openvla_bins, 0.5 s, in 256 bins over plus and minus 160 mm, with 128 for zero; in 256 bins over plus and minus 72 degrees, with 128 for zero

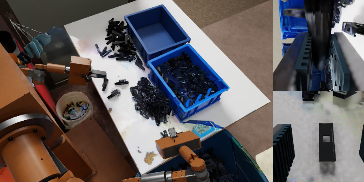R 141 195 979, -20 -15 97, 96 -24 16, 44. L -167 -81 1075, 95 11 30, -31 57 76, 11. Camera 988, 0 -52 -86

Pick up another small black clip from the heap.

129 127 125 121 130 127 127 128 128 128 128 128 128 0
